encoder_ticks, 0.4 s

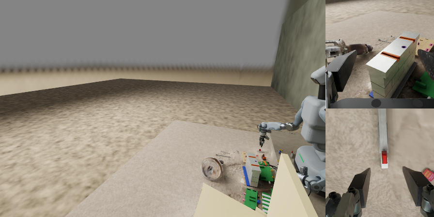R joints -45 71 73 46 102 27 68, 316 -571 100, 0 0 -100, -25 97 0, 46. L joints 103 -46 -31 -81 -37 -43 46, 288 284 341, 69 -71 -16, -72 -69 -6, 81. Camera 602 1836 1219, 44 -86 -28, -89 -45 0
1531,2860,2881,2572,3208,2350,2817,46,3216,1522,1690,1122,1624,1561,2577,81

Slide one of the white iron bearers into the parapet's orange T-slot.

1555,2847,2885,2491,3218,2329,2758,28,3216,1521,1689,1123,1625,1562,2577,80
